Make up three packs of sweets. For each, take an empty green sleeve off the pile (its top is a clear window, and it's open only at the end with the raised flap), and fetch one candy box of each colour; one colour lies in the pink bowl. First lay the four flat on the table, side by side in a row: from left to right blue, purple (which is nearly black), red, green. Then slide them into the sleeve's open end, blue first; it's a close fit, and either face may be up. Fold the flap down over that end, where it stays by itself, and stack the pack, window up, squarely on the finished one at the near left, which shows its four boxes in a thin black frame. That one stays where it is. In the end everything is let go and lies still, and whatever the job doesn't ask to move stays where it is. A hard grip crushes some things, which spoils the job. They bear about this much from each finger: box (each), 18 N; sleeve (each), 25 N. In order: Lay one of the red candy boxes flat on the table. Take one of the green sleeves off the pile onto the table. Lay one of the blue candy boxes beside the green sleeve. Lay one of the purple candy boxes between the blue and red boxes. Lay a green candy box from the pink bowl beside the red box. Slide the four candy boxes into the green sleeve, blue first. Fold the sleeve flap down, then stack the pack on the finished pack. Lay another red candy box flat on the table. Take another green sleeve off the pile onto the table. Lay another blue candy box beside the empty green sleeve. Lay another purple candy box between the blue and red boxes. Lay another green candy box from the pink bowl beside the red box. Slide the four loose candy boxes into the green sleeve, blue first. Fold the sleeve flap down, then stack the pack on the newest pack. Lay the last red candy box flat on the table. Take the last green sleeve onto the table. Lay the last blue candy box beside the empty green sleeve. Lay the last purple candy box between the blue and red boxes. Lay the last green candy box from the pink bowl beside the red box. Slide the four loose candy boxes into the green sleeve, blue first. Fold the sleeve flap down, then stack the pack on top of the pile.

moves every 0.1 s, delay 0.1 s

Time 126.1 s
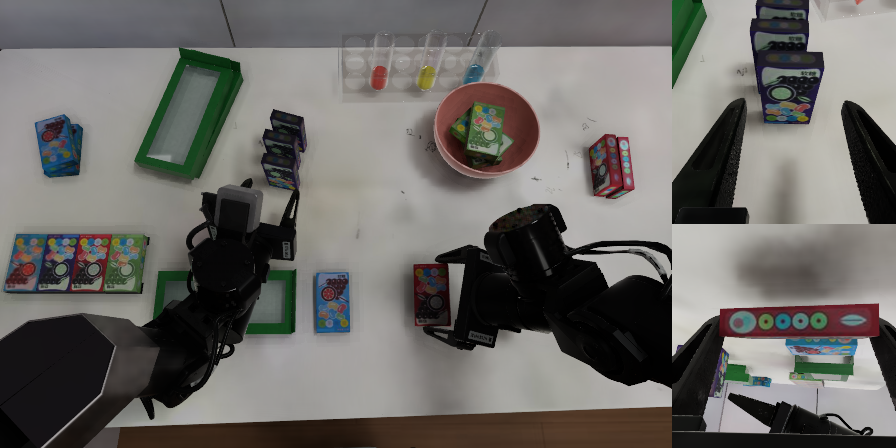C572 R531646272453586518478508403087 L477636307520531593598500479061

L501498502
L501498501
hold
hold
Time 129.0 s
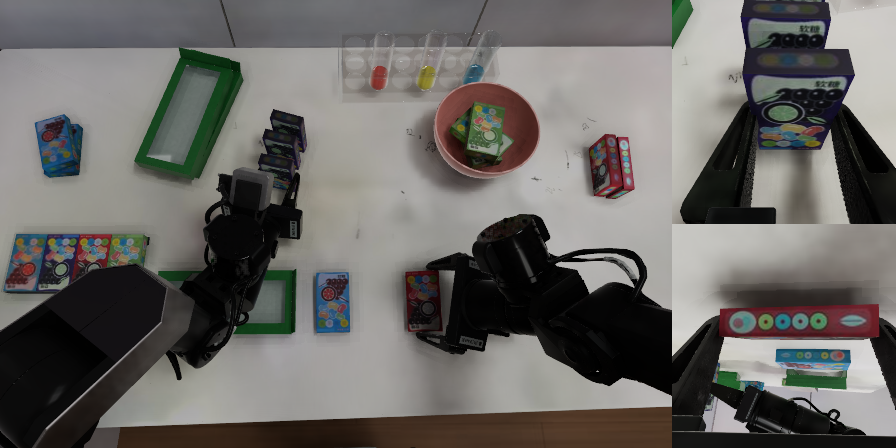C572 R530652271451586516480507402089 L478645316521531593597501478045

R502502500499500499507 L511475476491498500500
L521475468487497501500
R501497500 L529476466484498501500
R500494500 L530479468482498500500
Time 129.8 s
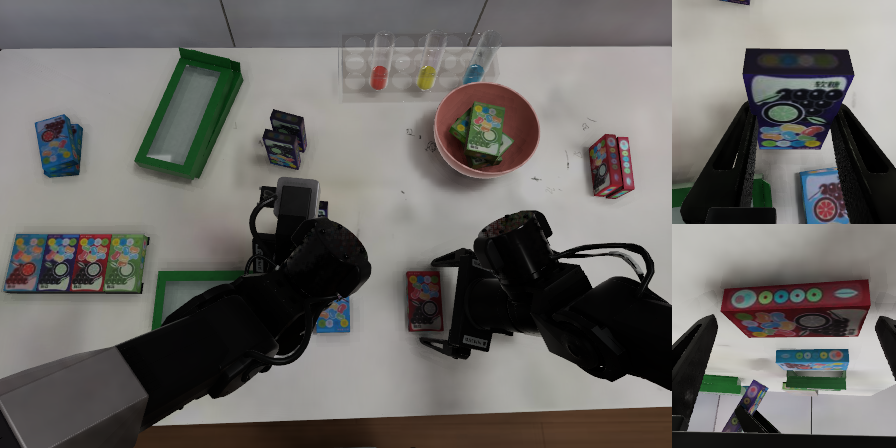C572 R531650271454588514480506402098 L492637293509572568599497490045

R502467512506489493495 L535498465476497502500
R505461520508484489495 L537500463475496502500
R508460533511478484491 L535503467480497502500
R512464541512474480491 L532506471484497502500
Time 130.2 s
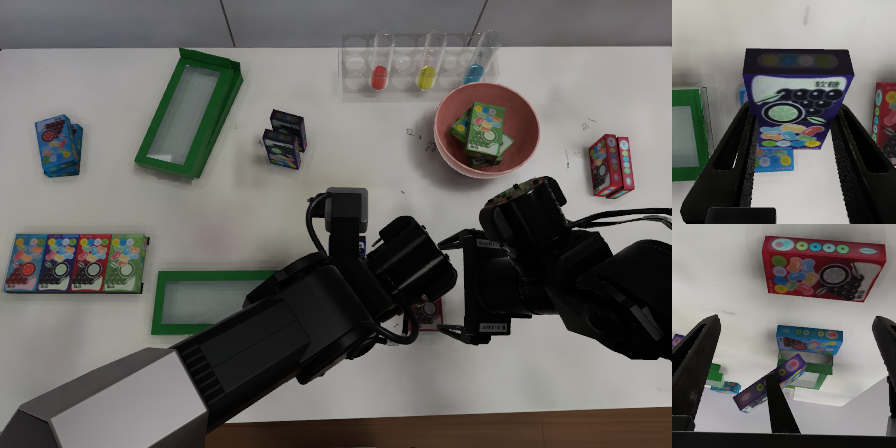C572 R533637275463592514502516401092 L504637279503591540600498497045

R513474545512473479491 L525510477488498501500
R513482545511472478491 L519512483492499500500
R514488545511472477491 L510511490496500500500
R514491545511472477491 L506509495
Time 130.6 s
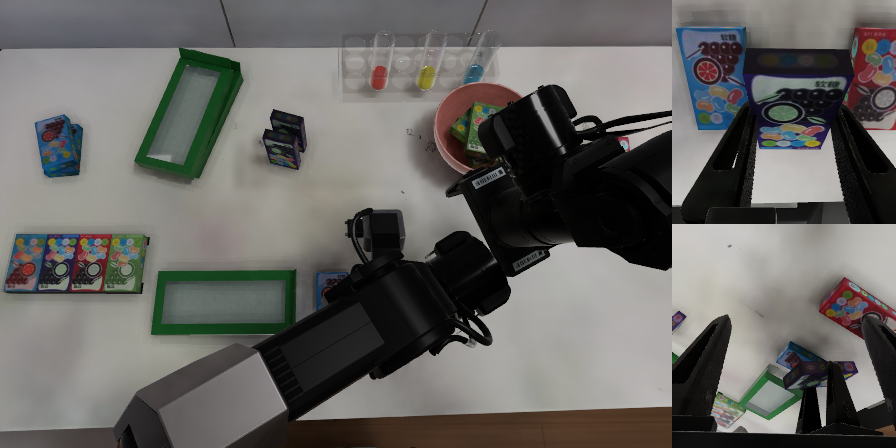C572 R539624294488596525555527421077 L512643270500597524600500500046

R514494546511473477491 L503503498
R514496548511473477491 L501500498
R515500547510475479491 L501497499
R515503546509478482493 L502497499
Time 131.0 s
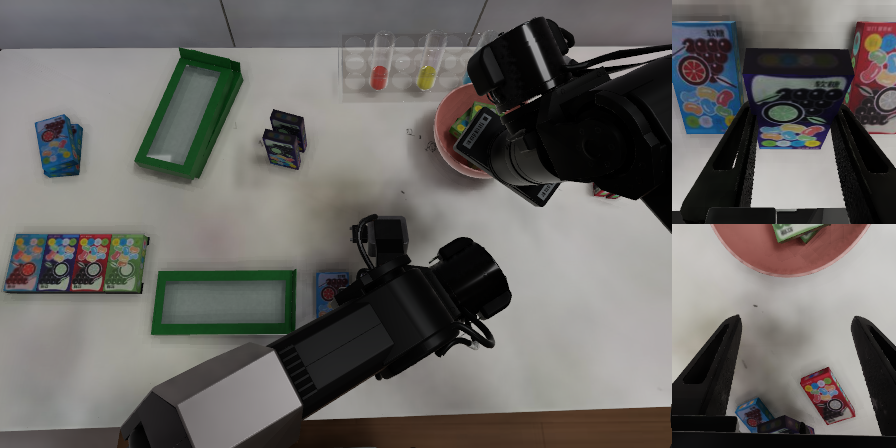C572 R544620310504592539586517451066 L513645270500597524600500500046

R514507540507483486500 L502496499
R513509536506488489500 L502496499
R510514525503492492500 L501496500
R507518518502495495500 L501497500
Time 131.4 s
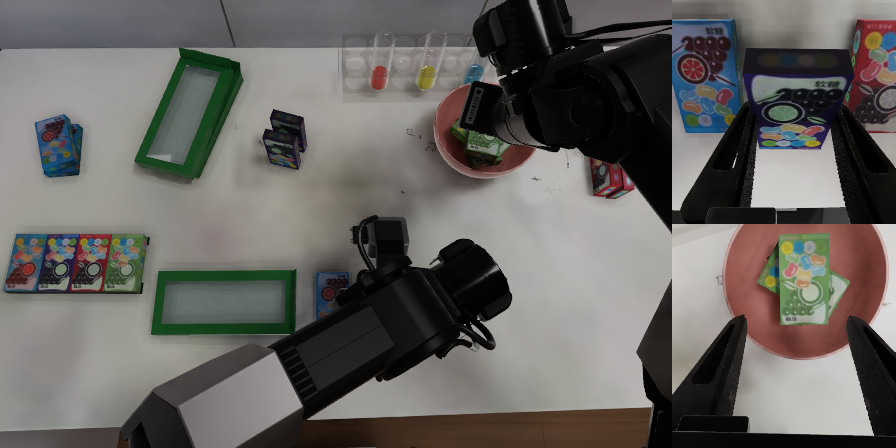C572 R549621326511585551597502476061 L513645269500597524600500500046

R505516509501497498500 L500498500
R503513503
R502506500
hold
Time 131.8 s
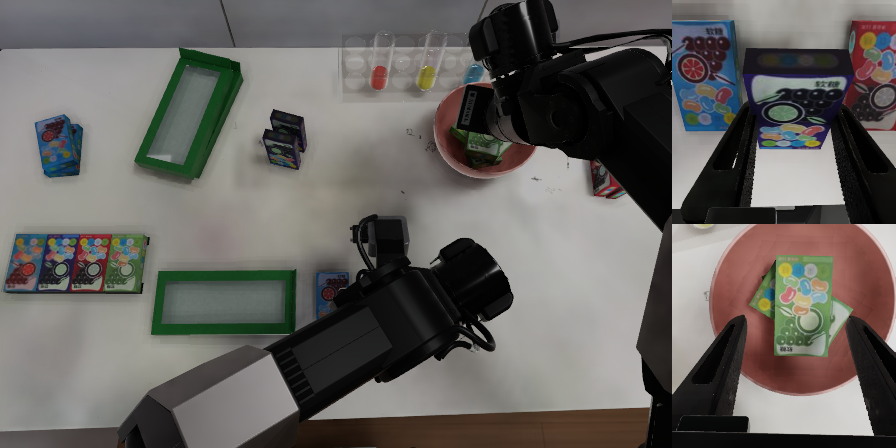C572 R550628328512585551598500478061 L513644269501597524600499500046

R501497500
R501497500
R501498500
hold
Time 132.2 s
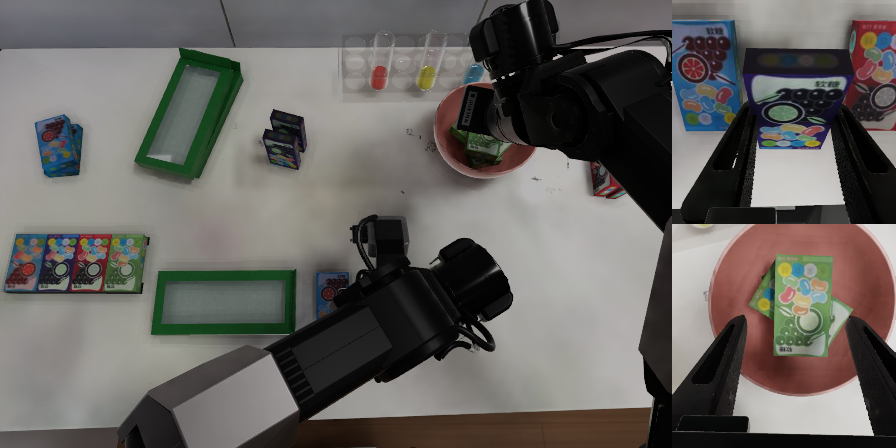C572 R550627328512585552598500478061 L513644269501597524600499500046

hold
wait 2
R502508503500501500500 L501506499
R505516505 L502512498499499500500
R506523504499502499500 L501515499
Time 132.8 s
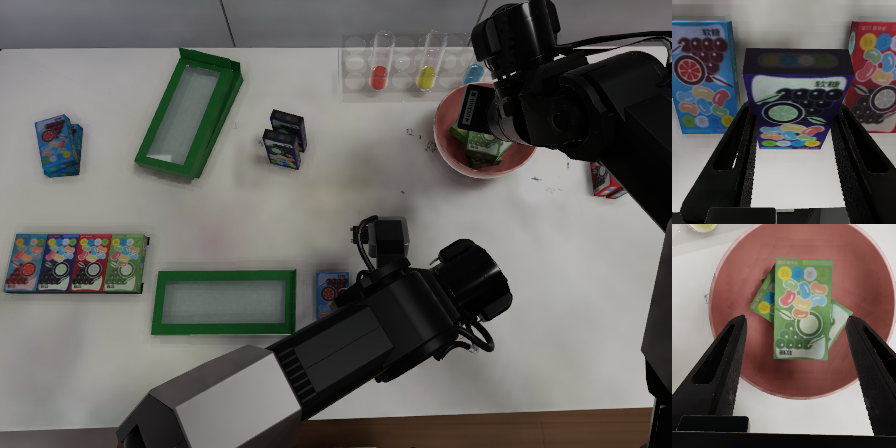C572 R551628329511584552598501478061 L513645269501597524600499500046

R506526503 L500516501
R503524502 L499516504
R502523500 L498516506
R501516499499500500495 L499514505
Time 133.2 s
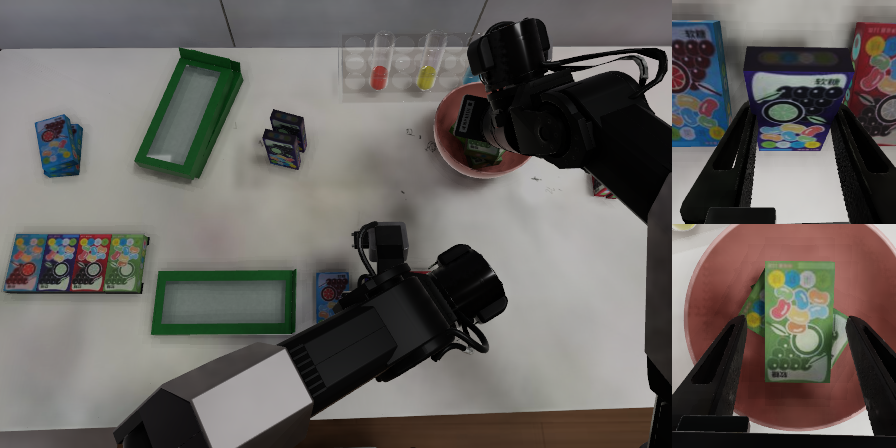C572 R552636330512584552597501477061 L514649270502597525600498501046

R501512499499500500495 L499515504
R501506500499500500491 L499512502
R500503500500500500491 L499510501
R500503500500500499491 L499509500
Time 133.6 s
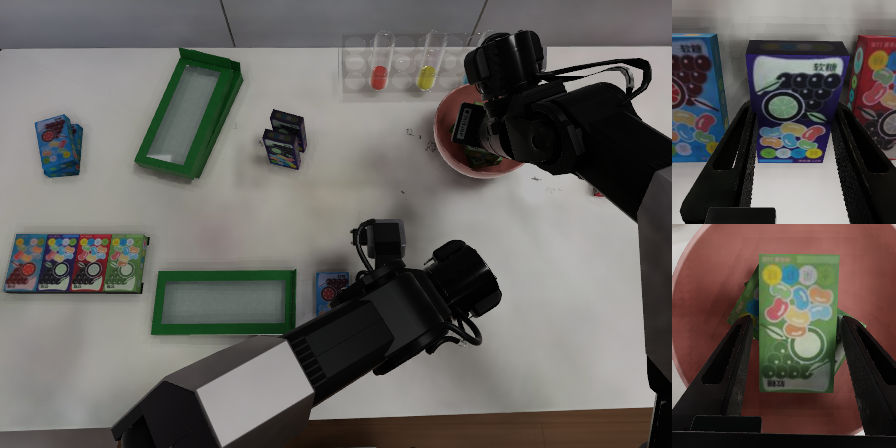C572 R552639330512585552597501476049 L514651271502597525600497501046

R500502499499500499492 L499508500
R499501500499500500495 L499507499
R499501500 L499507499
L499506499
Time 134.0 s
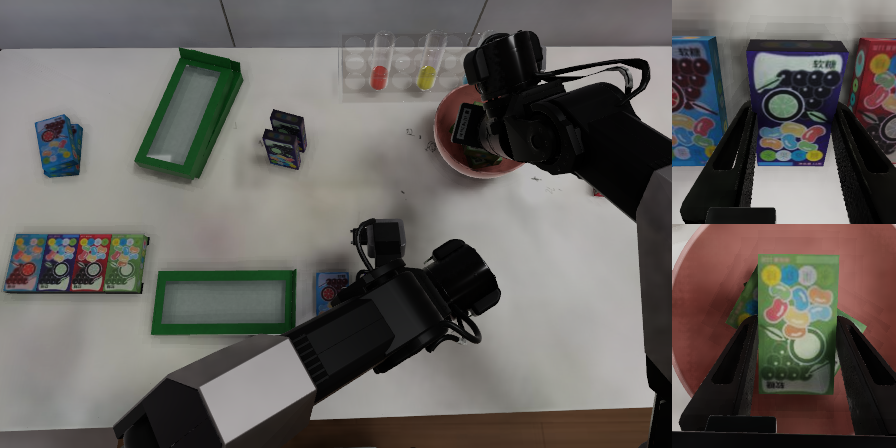C572 R552640330512585552597500476045 L514652271502597525600497501046

L499505499
R500501500500500500506 L499504499
L499502499
hold
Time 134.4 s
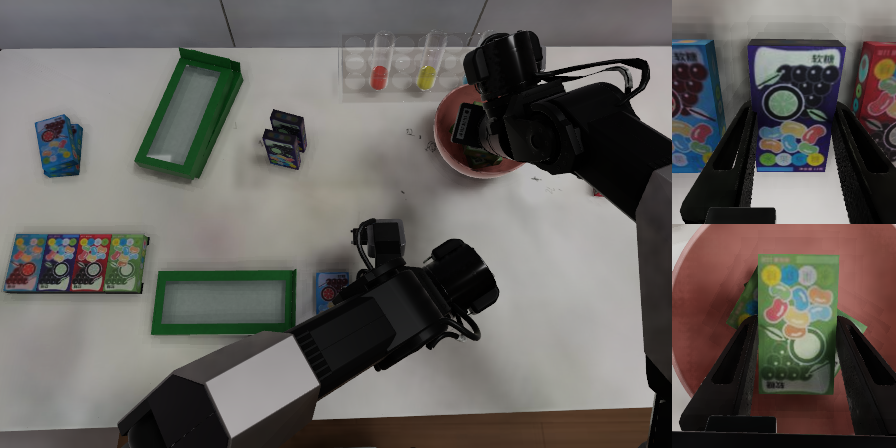C572 R552640330512585552597500476045 L514653272502597524600498501046

hold
hold
hold
hold
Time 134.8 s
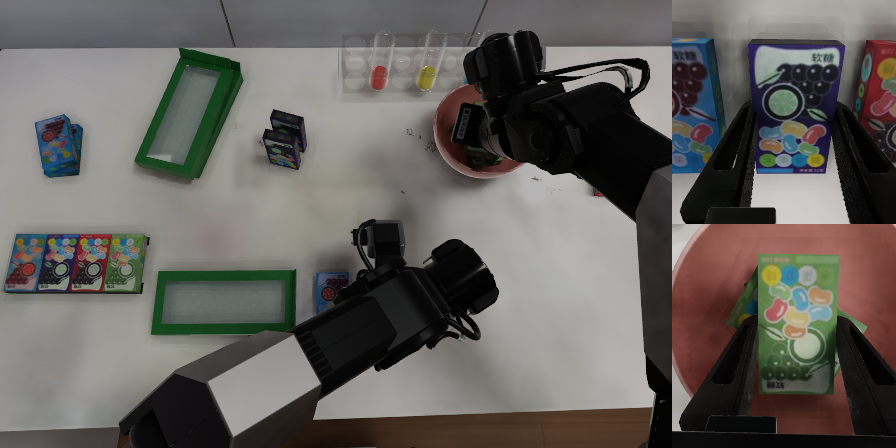C572 R552640330512585552597500476045 L514654271501597524600498501046

hold
R500495499 L500499500500500500514
R500490500 L500498500500500500512
R500482500 L501497501501500499507
R499477501 L502496502
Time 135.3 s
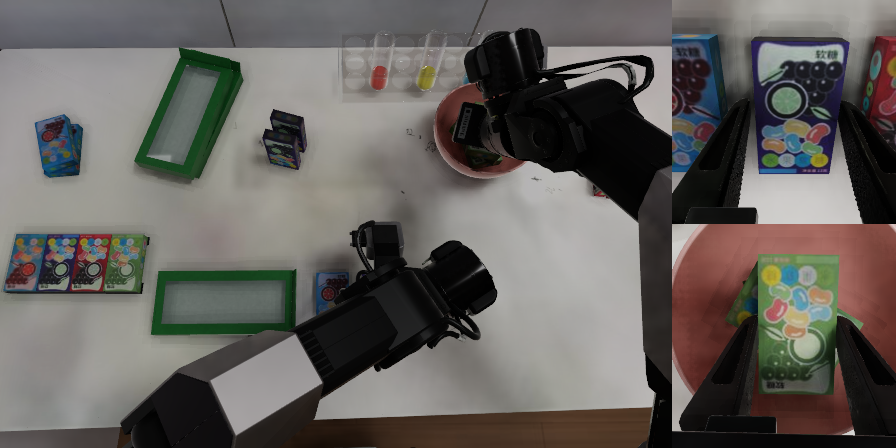C572 R553638330513585551597500476045 L513654271500597523600500501056

R499473492 L502493502
R498470484501498500500 L502490501
R497473464502496500500 L501486501
R494475450503494501500 L501483501
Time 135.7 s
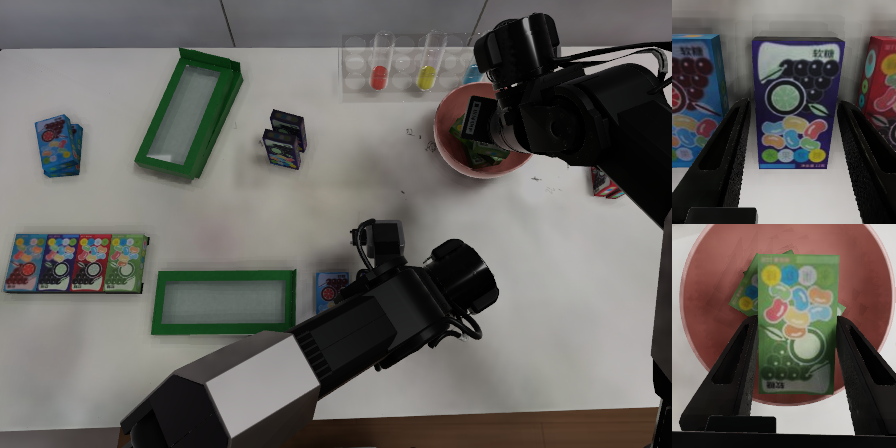C572 R553632326513586550597499477045 L513652271500597523600500501056

R493482433503492501500 L498477501503505497500
R492484428505491501500 L496473501505511495500
R492494427504490501500 L483469500508522491540
R491500432504490502500 L473466501512532487540
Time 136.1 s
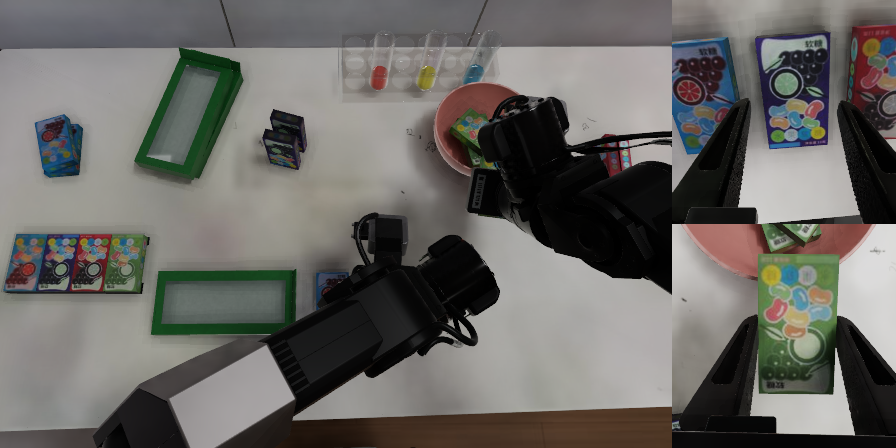C572 R551631302509586551599498487045 L513645271507596527599496487063

R493507442504492502500 L461472500514535486528
R493513449503493502500 L457478499515537485509
R493518461502494501500 L456485498515538485500
R494521468502494500500 L456489498514536486500
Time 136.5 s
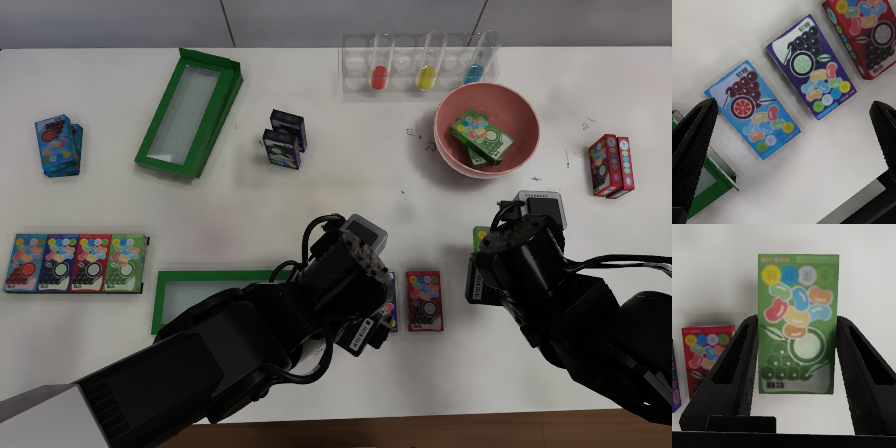C572 R549637281503584553600499496045 L503636271542586530575486436097

R495521480501496501500 L457493499513534487500
R496521486 L457496501513533487500
R497516494 L457501503511529488500
R498514495 L458504504510525489500
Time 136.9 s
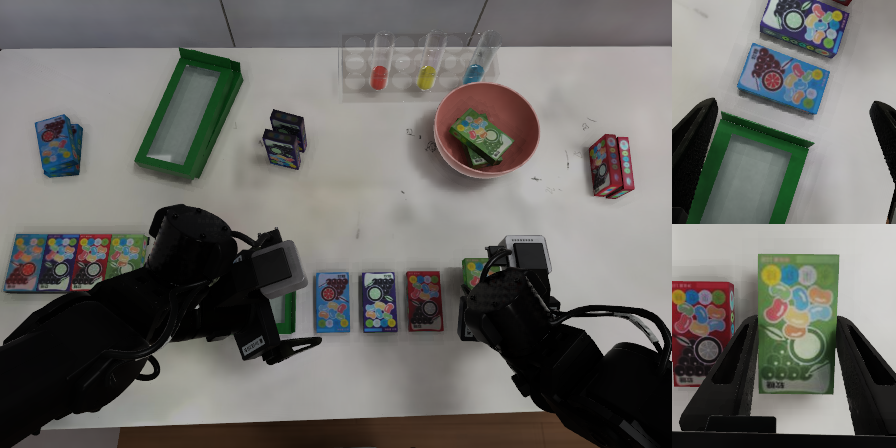C572 R547646273499584555600500501045 L486633269573568511521494402097

R498507498 L467510503506517493500
R499503499 L477517503502510496500
L489517501500505498500
L494515501
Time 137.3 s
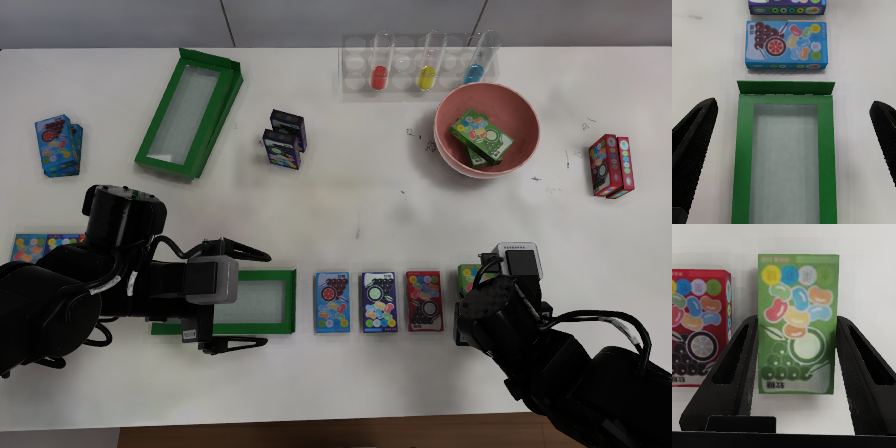C572 R547648273500584554600500501045 L477636270579561502501501400097

L498507500
L499503500
hold
hold
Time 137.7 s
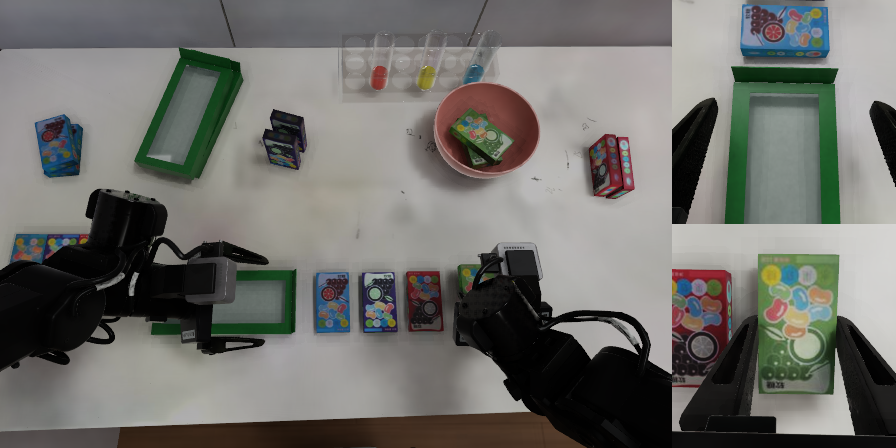C572 R547648273500584554600500501045 L476639269579561501501500400097

R497506498501499500500 L499508502
R494513495 L498516503
R496516494 L497524502
R498515496 L498525501
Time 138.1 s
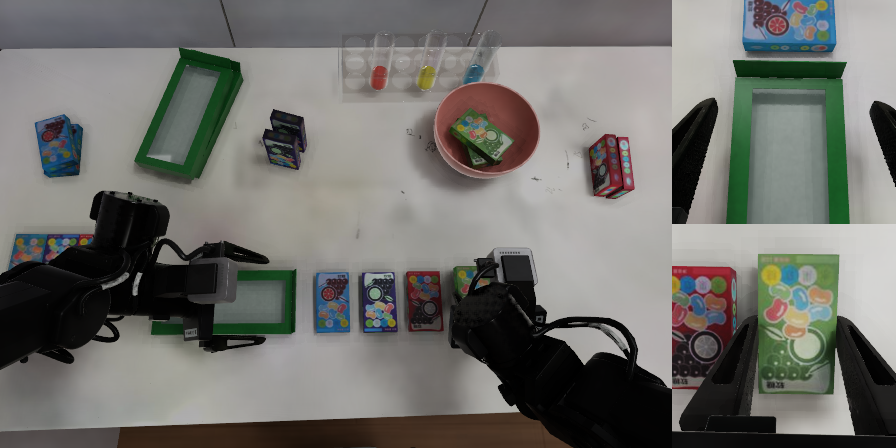C572 R545650272499583556600501501045 L476642270579561502501501400097

R500508499 L499522500
R500504499 L499519499
L499514499
L499510500
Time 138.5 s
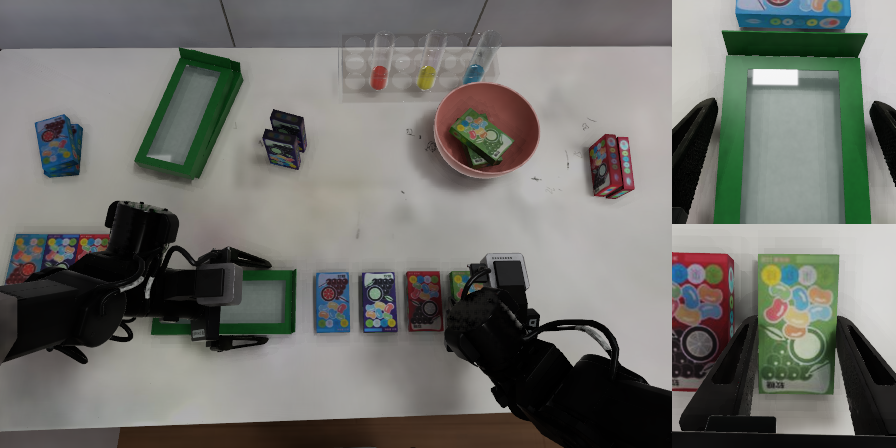C572 R545653271499583555600500502045 L475650271579561501501500400097

L500505500
hold
hold
hold
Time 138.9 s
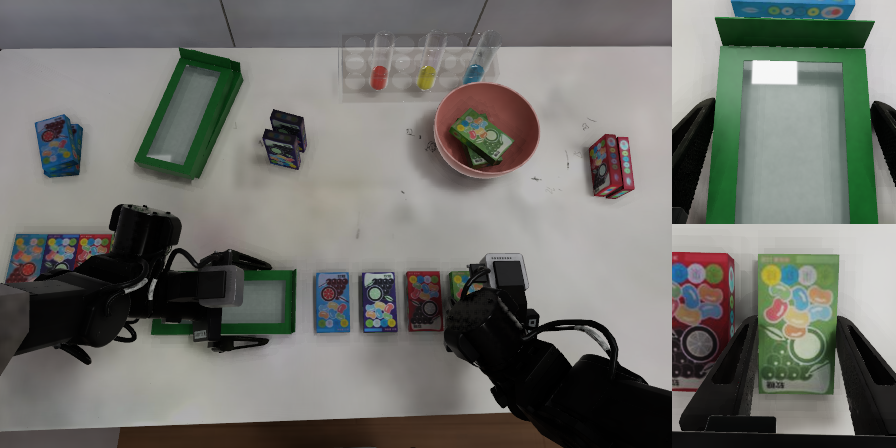C572 R545653271499583555600500502045 L475652271579561501501500400097

hold
R500500500500500499514 L500500500500500500495
R500500500500500499512 L500500500500500500495
R500500500500500500507 L500500500500500500491
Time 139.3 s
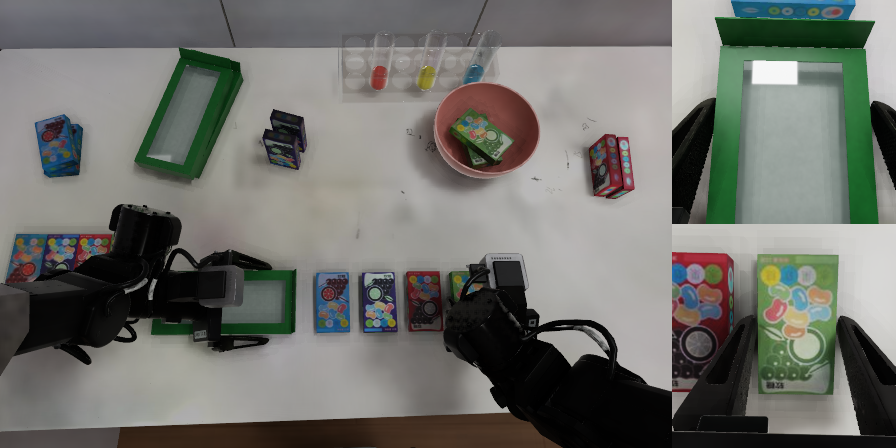C572 R545653271500583555600500502056 L475652271579561501501500400094

R500499500 L500500500500500500491
R500496500 L500500500500500500491
R500493500 L500500500500500500495
R499488501 L500500500500500500495
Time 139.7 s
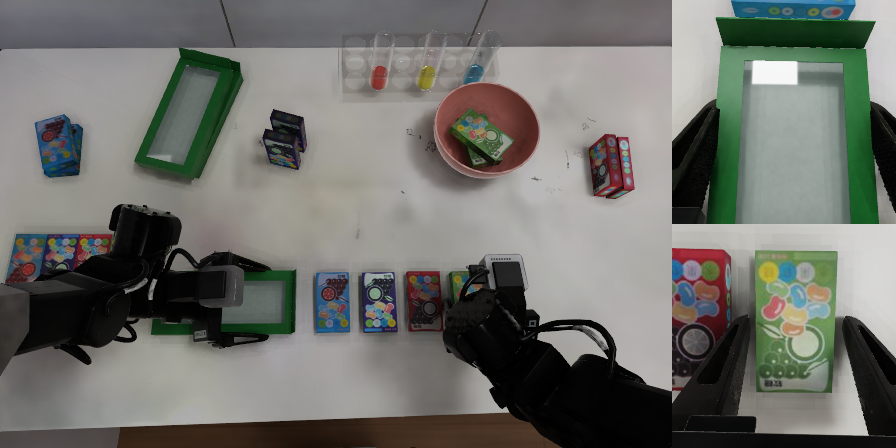C572 R546653271500584555600499501056 L475652271579561501501500400087

R499484502 L500500500500500500495
R502481502503489503500 L500500500500500500506
R505480502505479505500
R514485502507472507500
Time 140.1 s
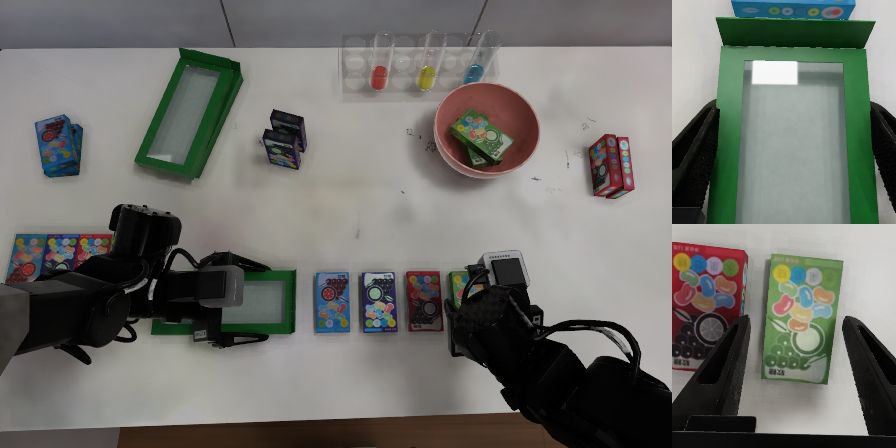C572 R545648270489583554598500520056 L475652271579561501501500400087

R518490503508467508500
R523495504508468508500
R524498505507469508500
R525502506506470507495
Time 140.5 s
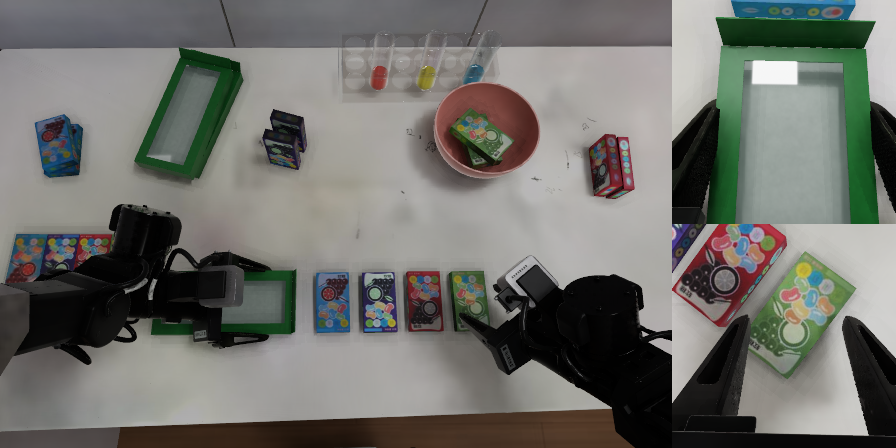C572 R547645269454576546575506566056 L475652271579561501501500400087

R525505507505470506495
R524510506504469506500
R521513507503469506500
R516519506501471505500
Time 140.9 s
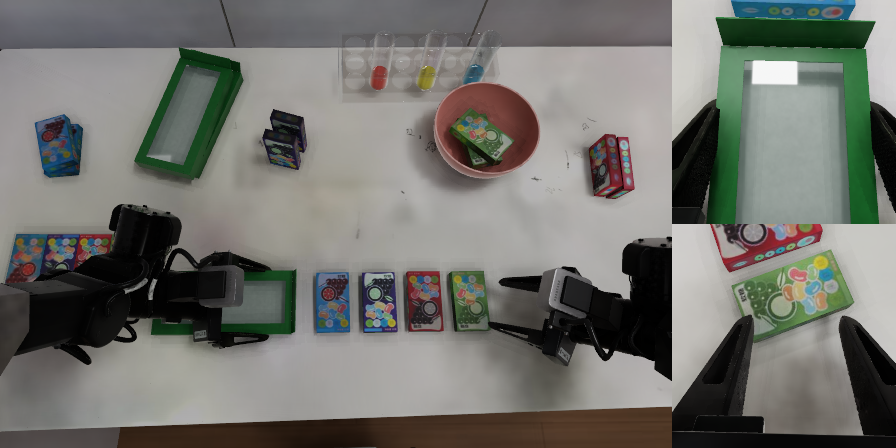C572 R552646269428566522529499596052 L475652271579561501501500400087

R510523505499473505500
R503521503496485503500
R498518503495497501500
R497509500
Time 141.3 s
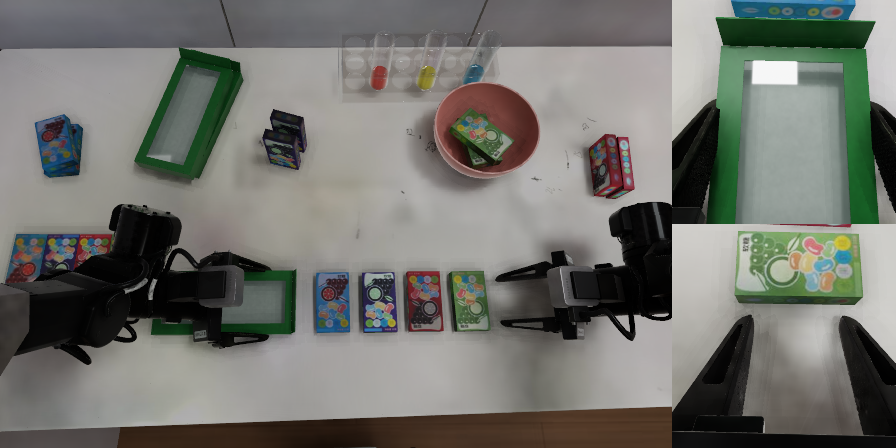C572 R555653271422562500499499600052 L475652271579561501501500400087

R498503499
hold
hold
hold
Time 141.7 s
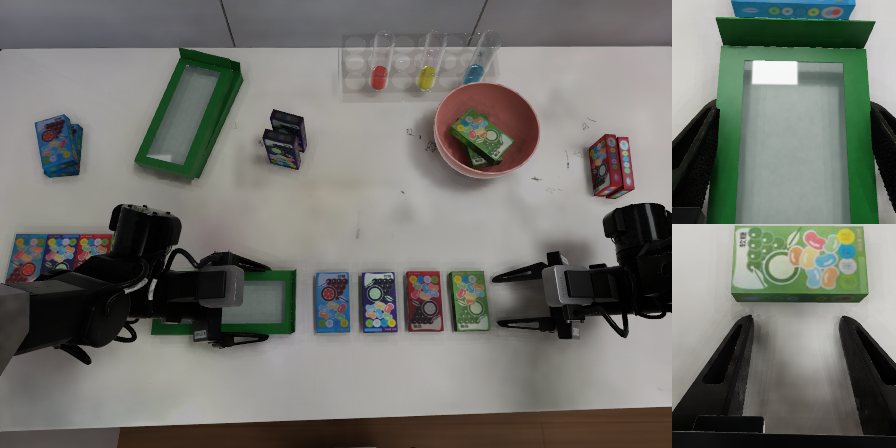C572 R555653271422562500499499600052 L475652271579561501501500400087

R494500500 L500501500499500500508
R488500500 L500503500
R484500499 L500504500
R482499499 L500505500
R482499499 L499504499
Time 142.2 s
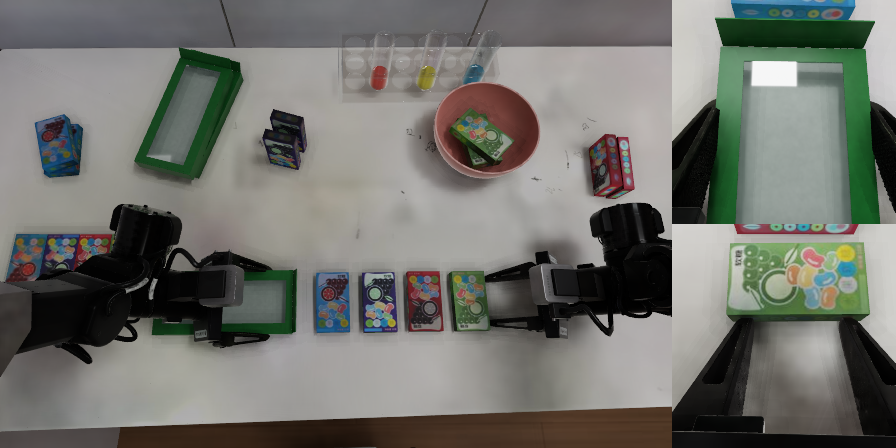C572 R550654271421562500500501600052 L475652271580560501501500400087

R482499498 L499504499
R482499498 L499504499
R482499498 L499504499
R482499498 L499504499
